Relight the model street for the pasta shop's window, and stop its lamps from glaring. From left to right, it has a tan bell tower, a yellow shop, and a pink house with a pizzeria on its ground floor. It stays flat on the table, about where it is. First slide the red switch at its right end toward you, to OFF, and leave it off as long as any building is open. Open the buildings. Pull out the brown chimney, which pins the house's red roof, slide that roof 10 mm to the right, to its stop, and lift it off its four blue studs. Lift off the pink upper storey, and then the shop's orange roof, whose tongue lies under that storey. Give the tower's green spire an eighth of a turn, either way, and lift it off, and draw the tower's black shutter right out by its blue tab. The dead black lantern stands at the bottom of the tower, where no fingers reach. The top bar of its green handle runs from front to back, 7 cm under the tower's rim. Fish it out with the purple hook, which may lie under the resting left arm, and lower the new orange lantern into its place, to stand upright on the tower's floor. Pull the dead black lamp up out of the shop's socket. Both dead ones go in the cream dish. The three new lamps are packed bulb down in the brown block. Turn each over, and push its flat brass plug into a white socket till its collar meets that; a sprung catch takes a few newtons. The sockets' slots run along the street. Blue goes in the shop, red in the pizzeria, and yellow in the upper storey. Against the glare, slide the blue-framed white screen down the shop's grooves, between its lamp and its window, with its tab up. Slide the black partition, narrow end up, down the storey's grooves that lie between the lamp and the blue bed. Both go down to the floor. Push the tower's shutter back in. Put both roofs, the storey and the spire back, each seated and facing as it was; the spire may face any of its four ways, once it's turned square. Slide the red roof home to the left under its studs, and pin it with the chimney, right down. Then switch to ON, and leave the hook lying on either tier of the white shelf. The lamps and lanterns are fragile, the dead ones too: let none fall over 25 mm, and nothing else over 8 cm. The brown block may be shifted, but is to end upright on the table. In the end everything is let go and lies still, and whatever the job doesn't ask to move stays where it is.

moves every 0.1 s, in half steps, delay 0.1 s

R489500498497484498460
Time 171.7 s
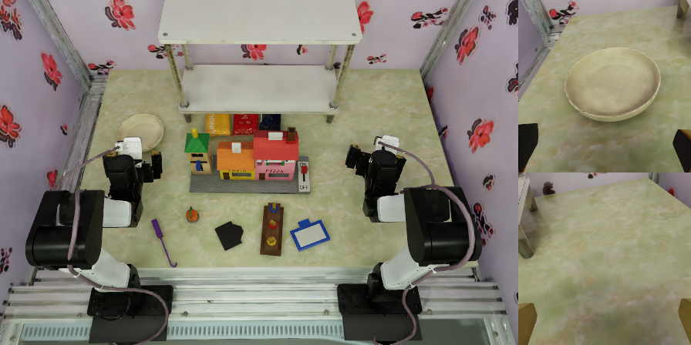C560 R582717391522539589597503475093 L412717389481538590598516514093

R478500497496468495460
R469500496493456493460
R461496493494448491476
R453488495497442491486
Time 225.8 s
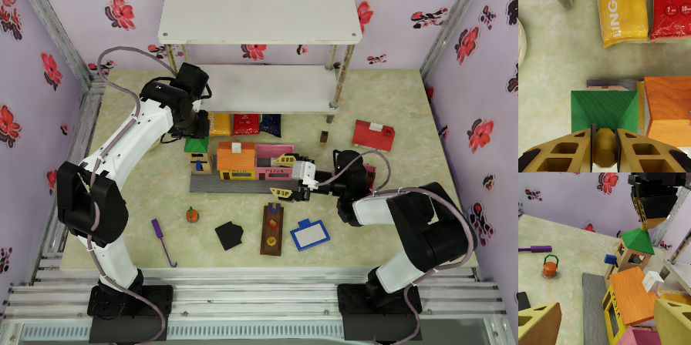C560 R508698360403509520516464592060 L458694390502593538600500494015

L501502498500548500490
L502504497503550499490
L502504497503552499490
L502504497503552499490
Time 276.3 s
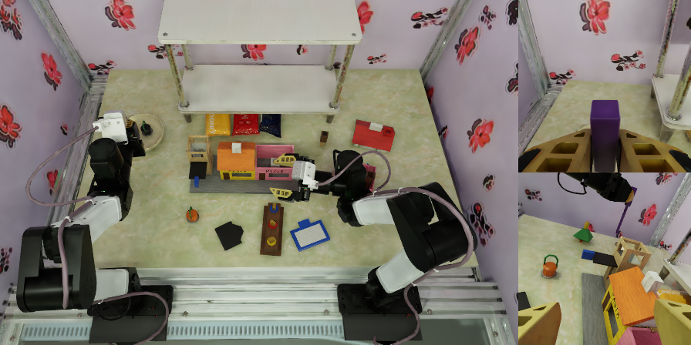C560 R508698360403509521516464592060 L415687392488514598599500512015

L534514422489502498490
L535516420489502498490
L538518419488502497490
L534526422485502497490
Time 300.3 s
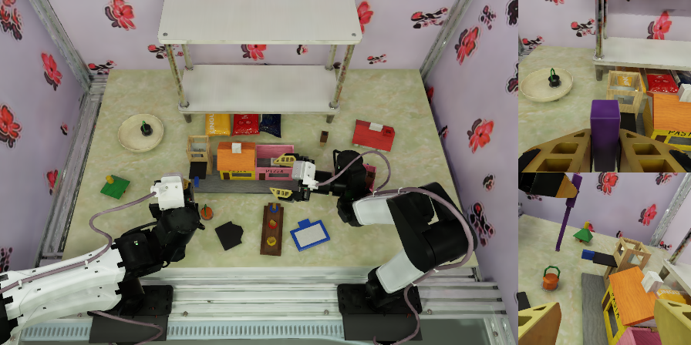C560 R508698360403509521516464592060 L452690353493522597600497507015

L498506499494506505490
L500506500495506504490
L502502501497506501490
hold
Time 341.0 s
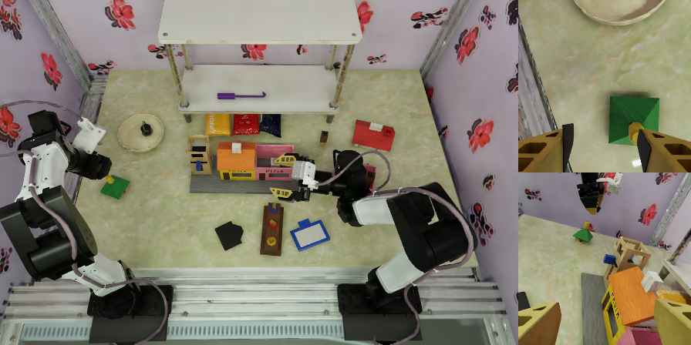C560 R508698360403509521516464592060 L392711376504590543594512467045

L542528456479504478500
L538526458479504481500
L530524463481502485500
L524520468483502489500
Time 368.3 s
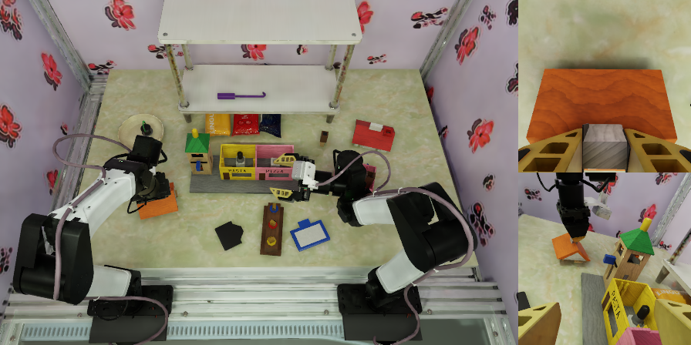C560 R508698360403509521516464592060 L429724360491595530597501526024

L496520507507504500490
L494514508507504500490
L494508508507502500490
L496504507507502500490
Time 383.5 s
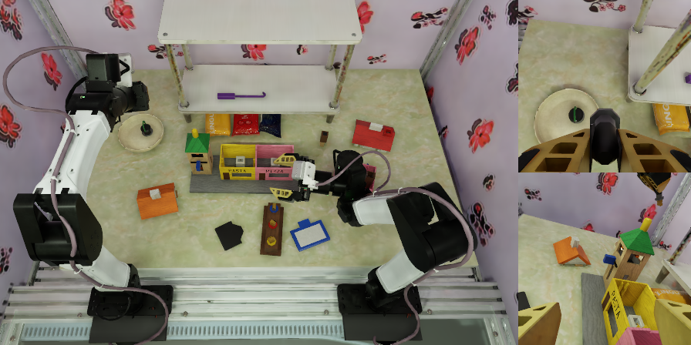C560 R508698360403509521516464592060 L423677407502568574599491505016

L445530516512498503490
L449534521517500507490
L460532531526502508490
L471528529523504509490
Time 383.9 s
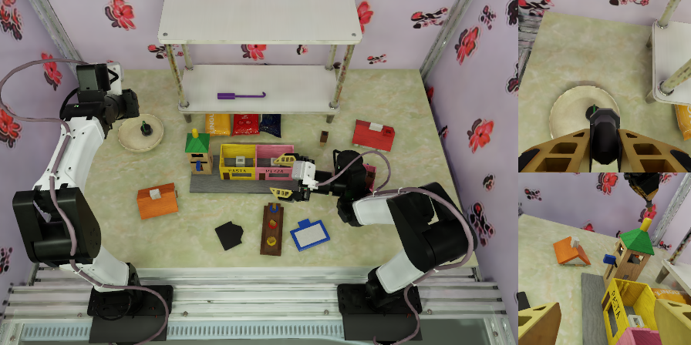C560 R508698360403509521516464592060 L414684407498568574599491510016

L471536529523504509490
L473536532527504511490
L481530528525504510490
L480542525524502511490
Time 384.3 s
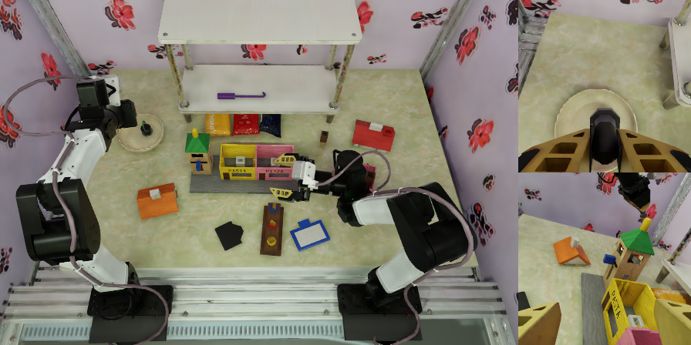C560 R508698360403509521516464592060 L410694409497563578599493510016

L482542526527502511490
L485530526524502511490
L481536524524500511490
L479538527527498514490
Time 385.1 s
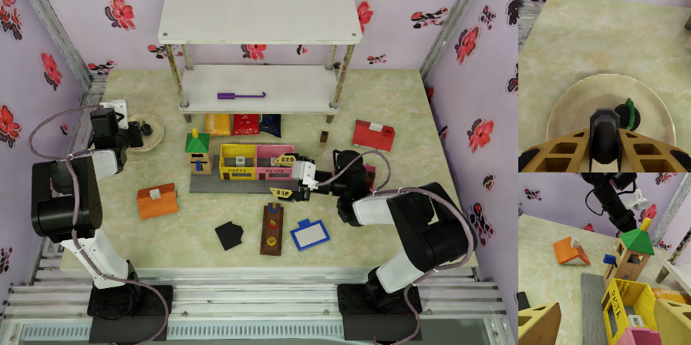C560 R508698360403509521516464592060 L406716411494557582599496510016

L487520513516498508490
L487514508513498509490
L487506508512498508490
L487500508512498508490
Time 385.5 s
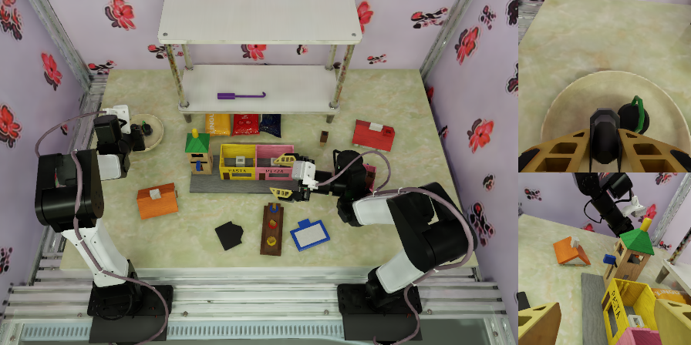C560 R508698360403509521516464592060 L405721413494553585599496510016

L490502508510498507490
L491506503509498508490
L492510502507498507490
L492512502507498507490
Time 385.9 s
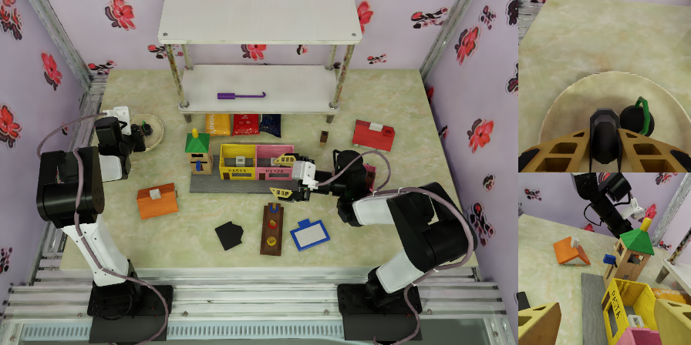C560 R508698360403509521516464592060 L405723414493551586599497510016

L492510502507498507490
L492504502507498507490
L492504502505498506490
L493504503507498507490
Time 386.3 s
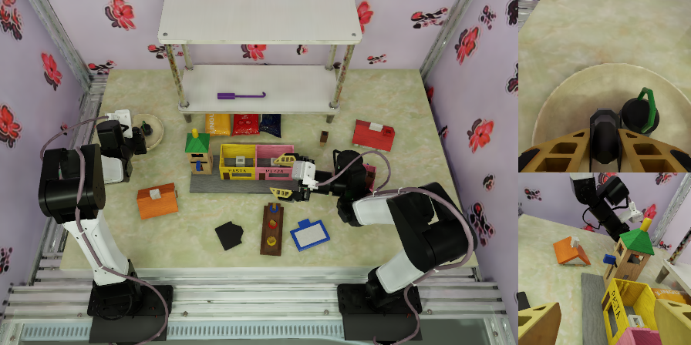C560 R508698360403509521516464592060 L405726413493551586599497510016

L492504502505498506490
L492506502505498506490
L492508502505498506490
L493504500505498506490
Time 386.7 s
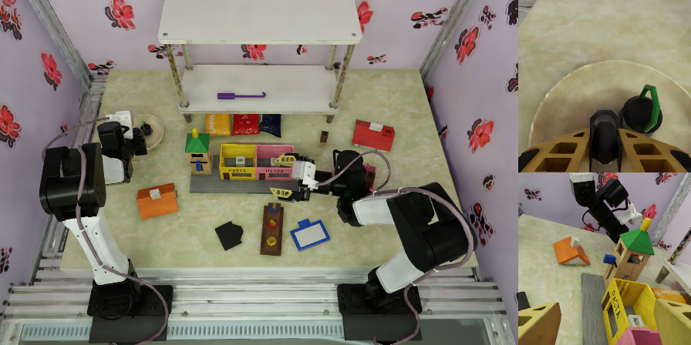C560 R508698360403509521516464592060 L405728414493551586599497510016

L493502500505498506490
L493496500505498506490
L492494502505498506490
L493496500505498506490
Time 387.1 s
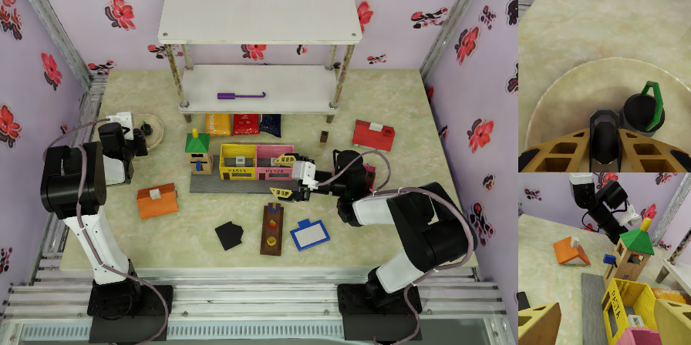C560 R508698360403509521516464592060 L405729414493550586599497510016

L493496500505498506490
L493496500503498507490
L493496500
L496496499
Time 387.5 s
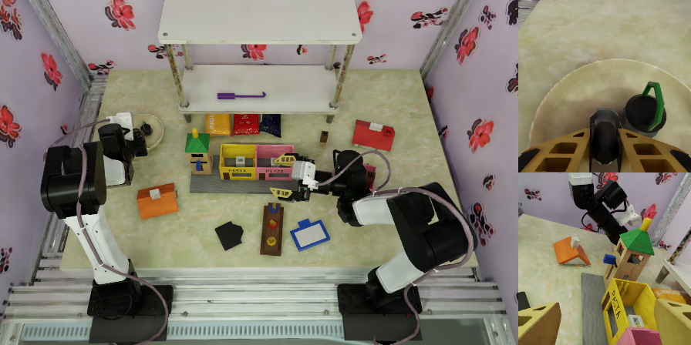C560 R508698360403509521516464592060 L404728414492549587599498510016

hold
hold
hold
hold
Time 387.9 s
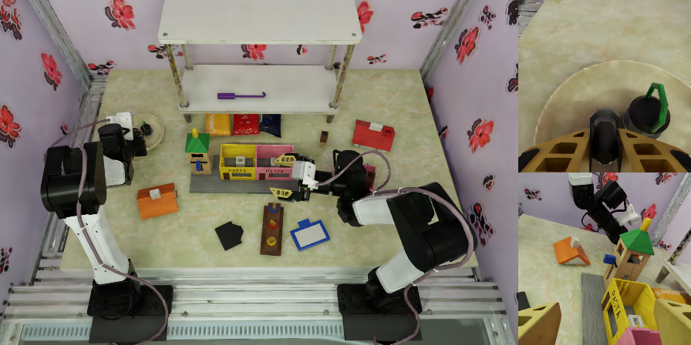C560 R508698360403509521516464592060 L404728414491549587599500511016

hold
R514482497484502502480 L500498500501500498518
R529464493469506506480 L500498500501500498518
R539446488456506508489 L502472489501500498515
R545440484449506511500 L504446476
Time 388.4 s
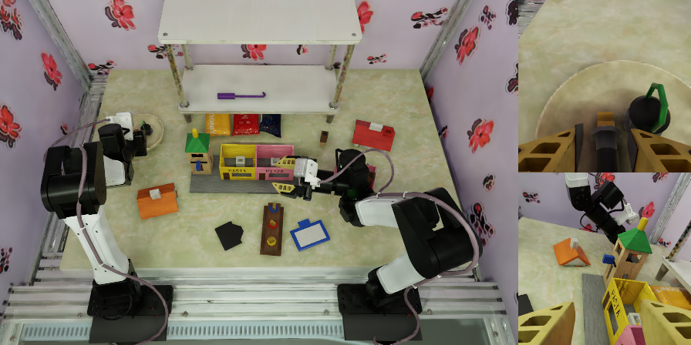C560 R510694360403509523519468593041 L404728414491549587599500511032

R536454479444500511500 L514424461497502498500
R531464480443498509500 L523406455497502498500
R525466481447498510500 L530414453492502497500
R524462482453498509500 L542446439481502497500
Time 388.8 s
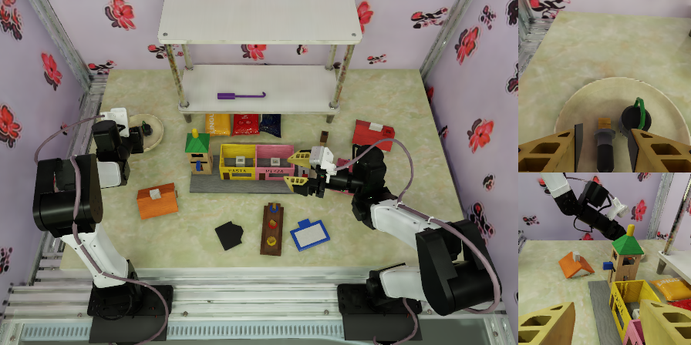C560 R516687359404509525524489596041 L405715410490545589599500511032

R524460482454498510500 L552472427470500494500
R524456482457498510500 L563484417467500492500
R517466485466496508500 L549498432471500493500
R517466482466496508500 L544496431471498493500
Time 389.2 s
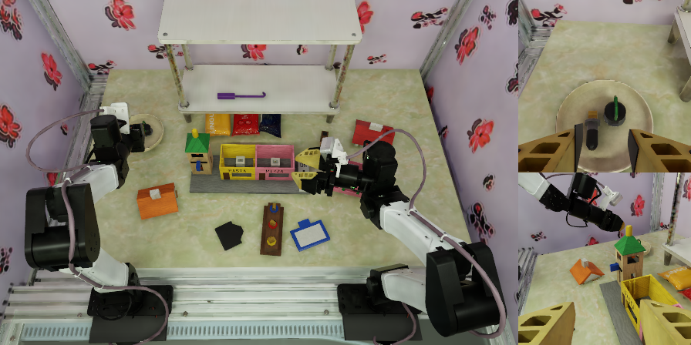C560 R520681357404509526527507596041 L411705402491549587600501509032

R520466482464496507500 L545496427468496493500
R524456482463498509500 L555482419467496492500
R518460484471496507500 L544476435476496493500
R518462481468496507500 L542470439477496494500
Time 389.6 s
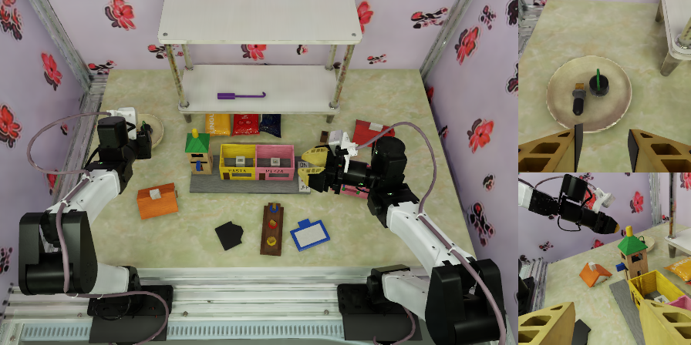C560 R524677357404510526528521594041 L418703393493559581600501509032

R519466479466496508500 L545466437477494494500
R522458479462498510500 L557458427475496495500
R516462480470496509500 L543458440482496495500
R517462478470496509500 L542462439479492495500
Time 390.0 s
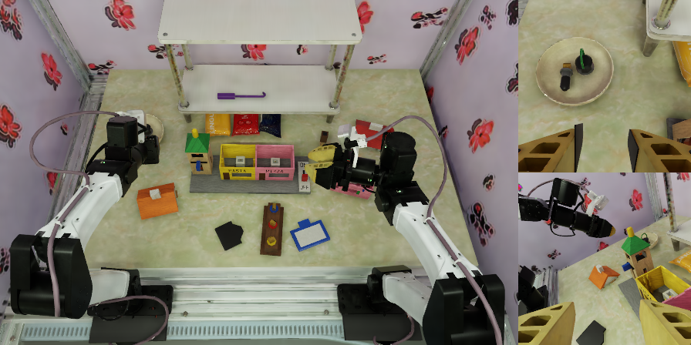C560 R527673356404510527529534590041 L425699386494565575600500508032

R519462479467496509500 L546472432475492495500
R523454477464498510500 L562470423470494494500
R516460477470496509500 L544470435478492497500
R515460474470496509500 L541472433478490497500
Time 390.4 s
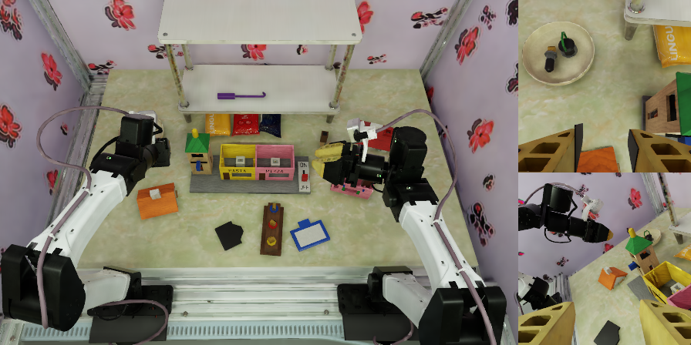C560 R530668355404511527529546584041 L434695379496572569600499507032

R518462474466496511500 L543480430474490499500
R522456474463498511500 L557476423471492497500
R517462475472496510500 L540480438475490498500
R515462471469494510500 L538494437471488500500
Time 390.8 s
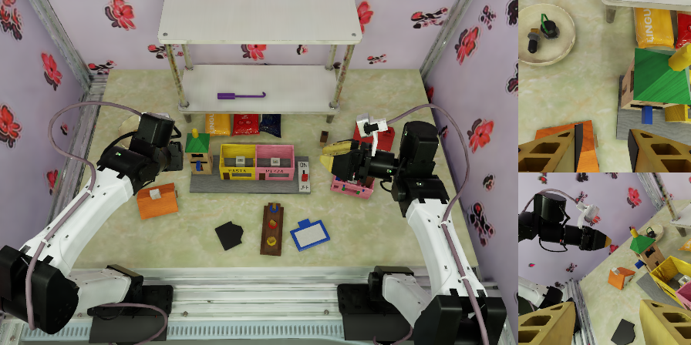C560 R534663354405511528529557577041 L444690372498577564600497506032

R516462470466494511500 L542508434467488502500
R520456470463496511500 L559506427464490502500
R515466474472494510500 L540500440472490503500
R514474476468494512500 L536498440472488505500
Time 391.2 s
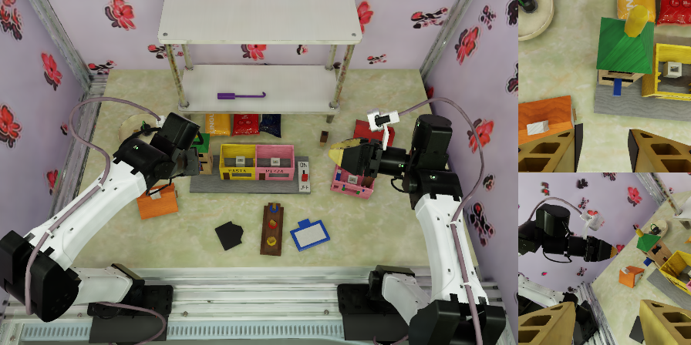C560 R537657353405512529529567568041 L455690366499584554600496507032

R515476474465496512500 L538500437469488506500
R521466473462496513500 L557500430468492505500
R514468473472496513500 L538500441472492505500
R505480472479494513500 L534504439472490505500
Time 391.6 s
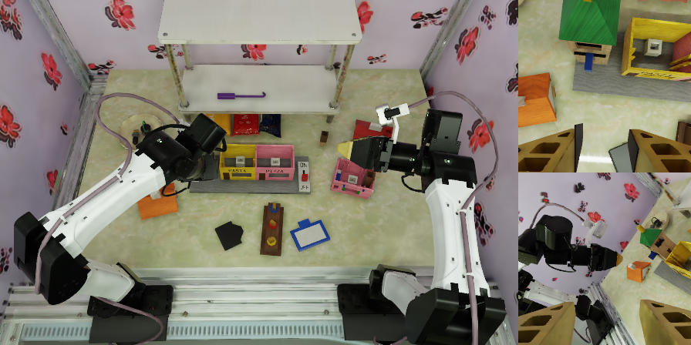C560 R540654353405514529529575559041 L464690361500588547600496508032

R495494468485494512500 L539504435468490505500
R495488475490494510500 L561506428463494504500
R496484481495494511500 L543506437468494505500
R497482483498494511500 L540514440468494505500
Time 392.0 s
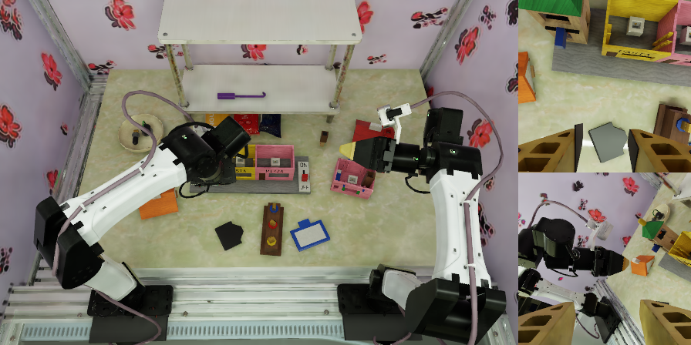C560 R541654351405515527528580553041 L476691356500592538599496510032

R498484489499496509500 L540520440465494505500
R499488494498498506500 L559524441463496504500
R500494500 L543520447469496506500
L540528452468496507500
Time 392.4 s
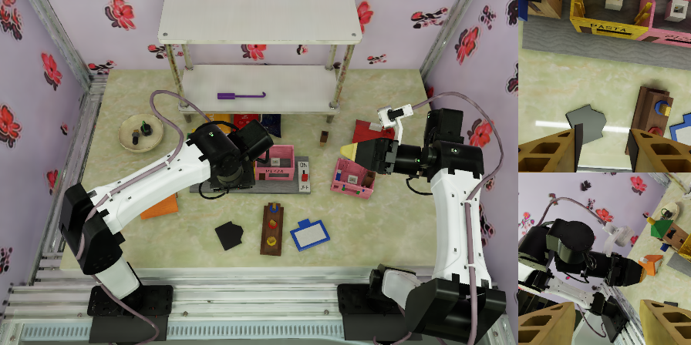C560 R540652349404512525524581553041 L486694353502596529599495510032

L538534458468494507500
L552544463468496507500
L536538461473496508500
L535538466473498508500
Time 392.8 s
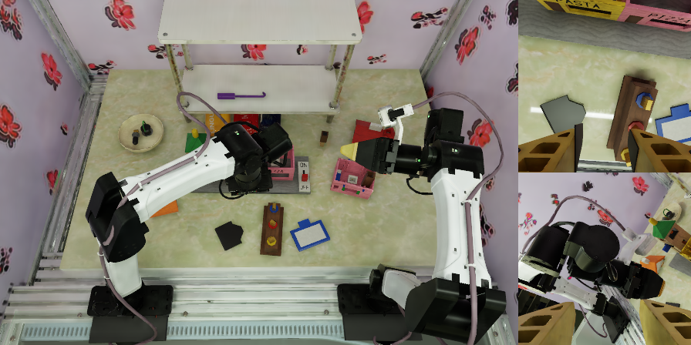C560 R540651349404511525523581554041 L494699352502598521599495512032

L538534473475498505500
L543538479475498505500
L538542475477498506500
L532534474477498506500
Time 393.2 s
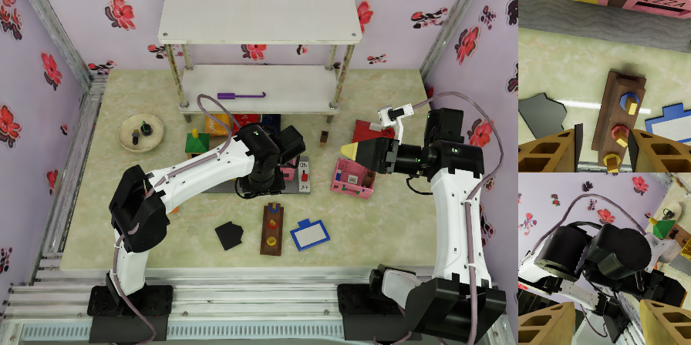C560 R540651349404511525523582553041 L502707352502599512599497513032

L528524473481498504500
L524516475483498503500
L516514472485498504500
L514512473485498504500
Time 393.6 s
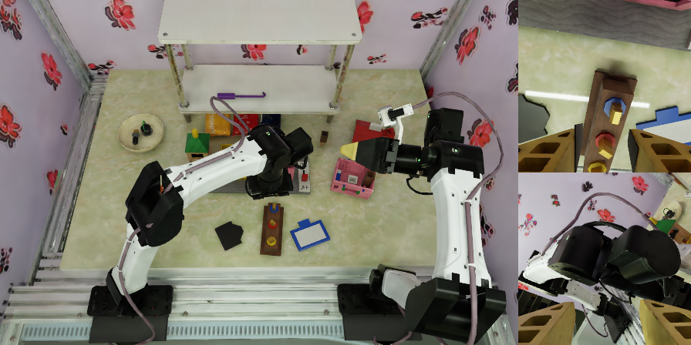C560 R540651349404511525523582553041 L507712353502600507599497513032

L514512473486500507500
L514512473486500507500
L512514472486500507500
L504512469486498507500
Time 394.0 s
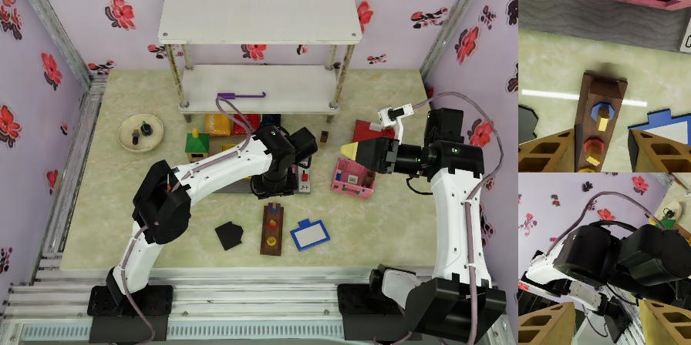C560 R540651349404511525523582553041 L510714354503600506599496513032

L501506470486498507500
L500502471488498507500
L499500470488498507500
L496502471487498508500
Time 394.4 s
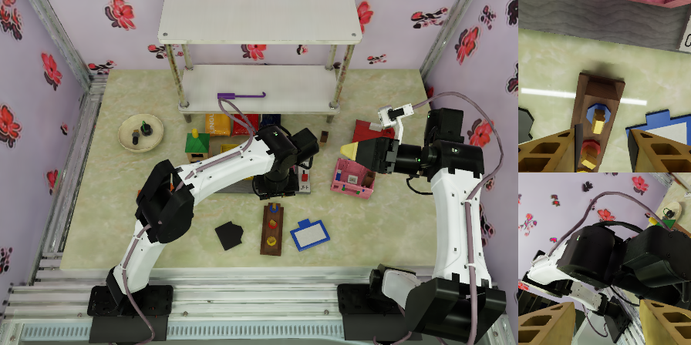C560 R540651349404511525523582553041 L511715354503600505599496513032

L497502469487500508500
L496502471487500508500
L490504469489500509500
L483504472489498512500
